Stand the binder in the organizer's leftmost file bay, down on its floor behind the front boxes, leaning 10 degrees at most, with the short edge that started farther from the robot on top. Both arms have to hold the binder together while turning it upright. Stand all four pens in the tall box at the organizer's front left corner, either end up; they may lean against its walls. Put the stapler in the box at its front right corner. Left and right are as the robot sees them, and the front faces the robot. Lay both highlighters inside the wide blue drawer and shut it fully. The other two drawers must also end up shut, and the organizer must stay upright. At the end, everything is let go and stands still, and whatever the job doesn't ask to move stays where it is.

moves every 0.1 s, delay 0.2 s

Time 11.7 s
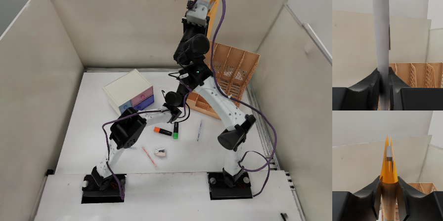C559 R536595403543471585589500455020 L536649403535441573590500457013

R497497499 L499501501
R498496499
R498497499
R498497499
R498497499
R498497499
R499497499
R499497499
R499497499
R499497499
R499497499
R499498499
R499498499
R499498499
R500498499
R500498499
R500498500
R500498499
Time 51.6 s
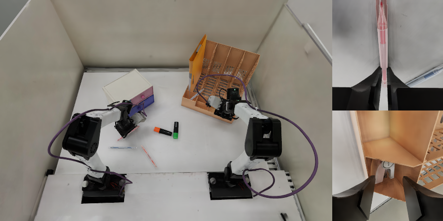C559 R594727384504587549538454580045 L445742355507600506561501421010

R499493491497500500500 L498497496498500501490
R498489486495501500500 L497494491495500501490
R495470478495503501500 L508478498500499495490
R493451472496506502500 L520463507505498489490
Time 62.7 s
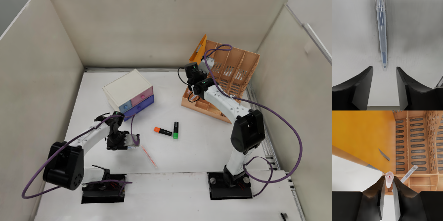C559 R545687412529548583589520458011 L438736336509600500496501400041

R490534503 L502513507
R490528503502500501500 L502510508
R490519502 L502508507502498499500
R490512502502499501500 L502507506
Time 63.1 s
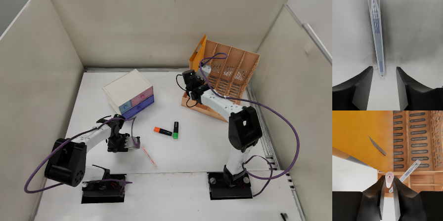C559 R545701412530550581588517457011 L437740335509600500496500400041

R491507501 L501505506
R493504501 L501504504
R494502500 L501503504
R494501500 L501502504
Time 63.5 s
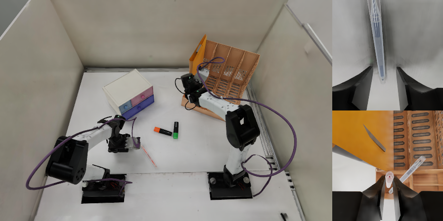C559 R544704412530550582589518457011 L437742336509600499496500400041

R494500500 L501501505
R494500500 L501501505
R494500499 L501501505
R494500499 L501501505
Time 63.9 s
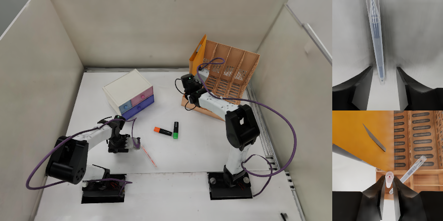C559 R543705412529549582588518457011 L437742336509600500496500400041

R495500499 L501501504
R497500499 L501500503
hold
hold
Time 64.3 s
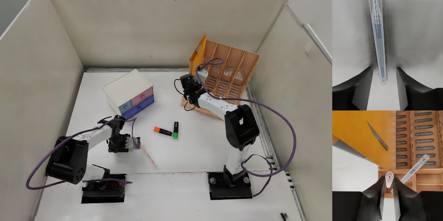C559 R542705412529549582589519458011 L438742336509600500496501400041

hold
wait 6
R500500500500500500515 L501499501500500500460
R500500500500500500515 L501498501500500500460
R500500500500500500512 L501498502500500499471
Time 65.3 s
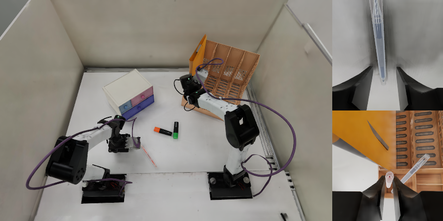C559 R542705412529549582589519458013 L437742336509600500497500400029

L501498503501501499490
R501499498499500499500 L502498503501501499490
R502499497 L502498503501501499490
R503493495498500498500 L500495497498501500490
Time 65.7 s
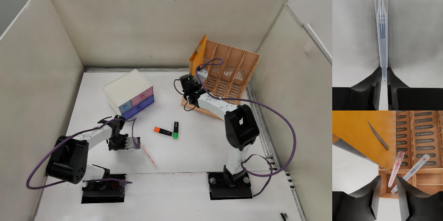C559 R542705412529549582589519458025 L437742336509600500498500400010

R504488493497500498500 L498492491495501501490
R505480492497500498500 L509478497499496494490
R505470492 L520463505503492488490
R504459493 L540449518514486474490
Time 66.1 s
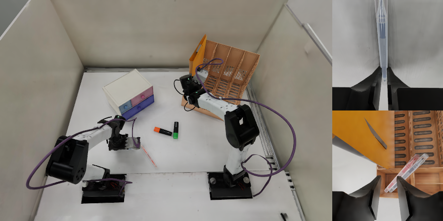C559 R543706411530551581589516457025 L437742335509600498498498400010

R505452493501500500500 L556441527522482463490
R497440489503496503500 L565441526523481453490
R489431485505491506500 L571441528522482447490
R479444462504484506508 L572442527517487443490
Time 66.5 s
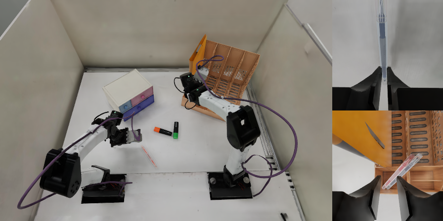C559 R543699410530552580589515457025 L449727342534592519514515402010

R469461441503477506509 L572443526514491441490
R469482423502473503511 L566445526510497443490
R472497417502472501505 L560445527509500446490
R475501421505472501507 L552449527508504453490
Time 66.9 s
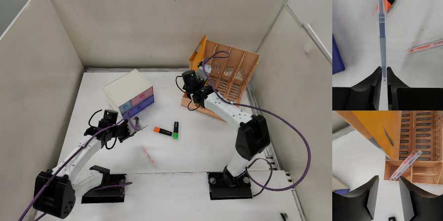C559 R537687396516549586593521471035 L467714349570561538536515408010

R475500425509473502500 L546454527507507459490
R465499427512470505500 L544466526507509467490
R456497430514468507500 L543474524508509473490
R444497437513467508500 L545488513508509482490
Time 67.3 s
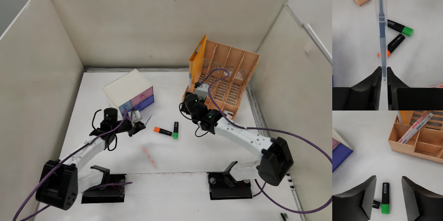C559 R531692370493546589598521497041 L480708357588531537539500408010

R435496443511466508500 L547497502508509489490
R438497461507471506500 L540498493508509493490
R444498475504476504500 L529498492507506496490
R462498495502485501500 L514494498506501497490
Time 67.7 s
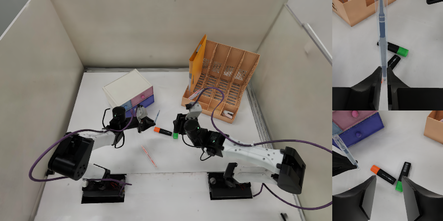C559 R514694350462536585592525530041 L494711358594520527528495404010

R476498506501492500500 L507491501506499497490
R485491507502494501500 L503492502505498498490
R487484506502495503500 L501494502504498499490
R490483505503496504500 L501496501503498499490
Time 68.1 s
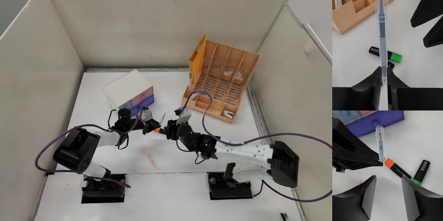C559 R507699349456538581590523538041 L497711357595518525525497403010

R491484504502496503500 L501496501502498499490
R492486503502496503500 L501496500
R492487503502496502500 L501496501
R493489502501497502500 L500497501
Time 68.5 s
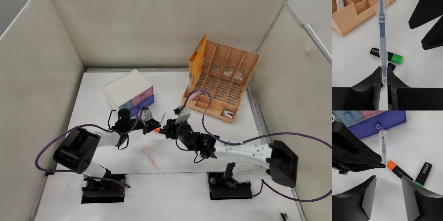C559 R506697349455537581589524539041 L497711357595517526526498404010

R495492501 L500497501
R498497500 L500497500
L500498499
R501502500
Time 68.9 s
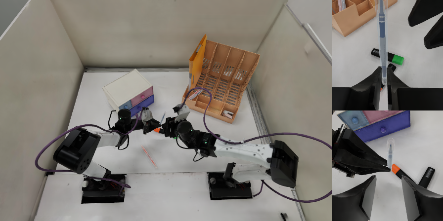C559 R504694350452534580587525542041 L497710358595517527527498404010

R501502500
R501502500
R501502500
R501502500
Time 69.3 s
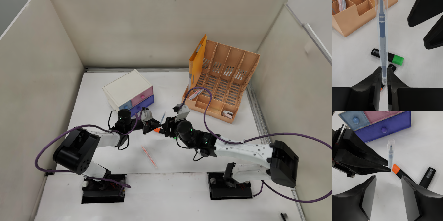C559 R504694350451535580587525542041 L497710358595516527527499404010

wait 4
R498500503500500500500
R495499506500499500500
R492499514
R488495520
R487492522
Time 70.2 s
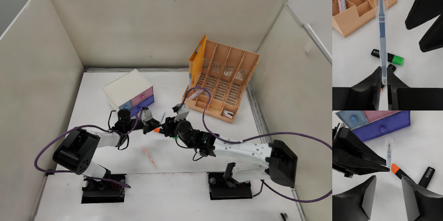C559 R504696352453537580588524541041 L497710357595516527527499404010

R487490521502499502500
R489490514502498502500
R490490510502498502500
R493491505502498502500
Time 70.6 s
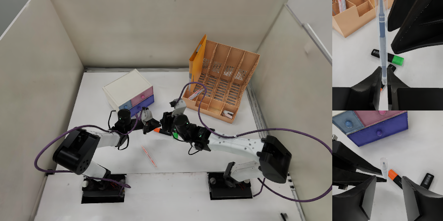C559 R501696358454537581589524540041 L497710357595516527527499404010

R494492503502499502500
R495493502
R496493501
R496492501
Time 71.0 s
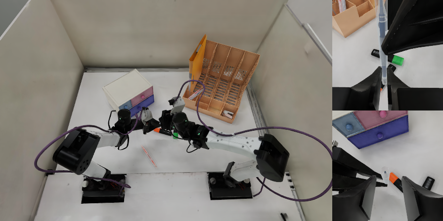C559 R501696359454537580589524540041 L497710357595516527527499404010

R496492501
R497492501
R497494501
R498497500
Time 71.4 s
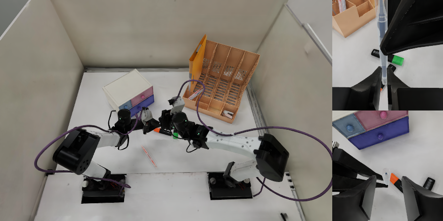C559 R500694360453536581588524540041 L497710357595516527527499404010

hold
hold
hold
R500501499500499500460
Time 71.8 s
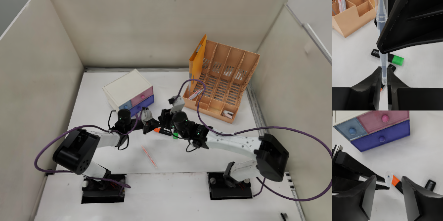C559 R500693360453535581588525541041 L497710357595516527527499404010

R500501499500499500460
R500501499500499500471
R501501499499500500490
R501501500500500500490
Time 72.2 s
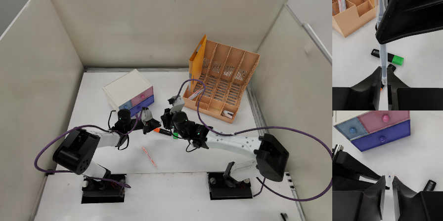C559 R500693360452535581588525541010 L497710357595516527527499404010

R501501500500500500490
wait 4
L500500500500500500526
L500500500500500500526
L500500500500500500524
R502501500
R502501500
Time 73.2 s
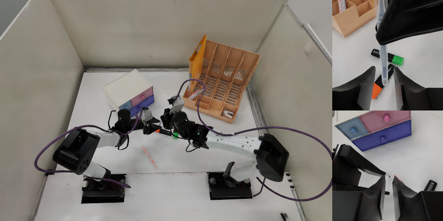C559 R499693360451535580587525542010 L497710357595516527527499404035

R502502500
R502501500
R509502504498505499490 L494502493499502501500
R516502508497509498490 L489504487497505502500
R527496522497515497490 L473512484498503508500
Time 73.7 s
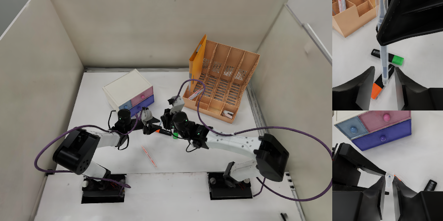C559 R499694360452535580587525542010 L497710357595516527527498404035

R536490534497521497490 L460519486500500514500
R548479551497529500490 L465527483505504523500
R554472561498535503490 L477534476508510530500
R563475562497539503490 L485537468509519538500
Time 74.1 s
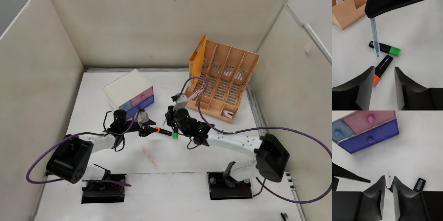C559 R508693368465538586593523528010 L489711354593524527527501404035

R567483559495541501490 L486534469512523542500
R566486557494538497490 L480523474515526546506
R564483557494536494490 L473519474516528548506
R556483557496530493490 L470517476514531550505
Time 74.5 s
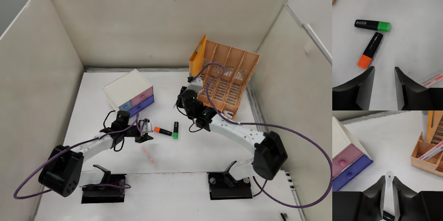C559 R527683388496537593596527493010 L487719344585551512504517401037

R550485556496526492490 L469516479513533552500
R537496544497519494490 L469516481511535552500
R525503534498514495490 L468517481509537552500
R514515516498509496490 L468514481509538549500
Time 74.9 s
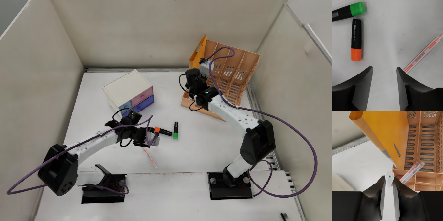C559 R542675408522537590592524468010 L484721337558581499465525410041

R506521505497506496490 L471508483509539545500
R503518501498504497490 L484511490508532532500
R503518499498504497490 L496516497507524521500
R503516499498504498490 L495519501504514513500
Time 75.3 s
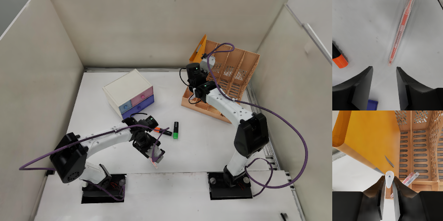C559 R544679411527538588590521463010 L480726329520598492427510432041

R502511500498503498490 L492519501501508510500
R502509501499503498490 L491514502500504507500
R501508501499503498490 L490511501500503506500
R502508501499503498490 L492508501500502506500
